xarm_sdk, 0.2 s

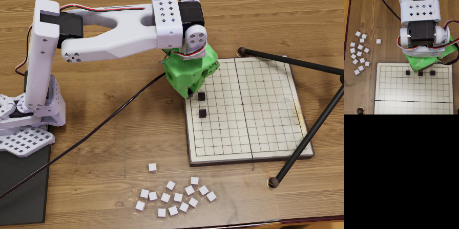R 246 17 62, 3 0 -100, -89 -45 -3, 9. Camera 190 -262 526, 4 45 -89, 100 -8 0
arm.set_servo_cartesian([245.7, 16.6, 62.4, -178.4, -0.6, -63.1])
arm.set_gripper_position(69)

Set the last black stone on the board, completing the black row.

arm.set_servo_cartesian([255.8, -10.1, 59.7, -178.3, -0.7, -71.1])
arm.set_gripper_position(0)
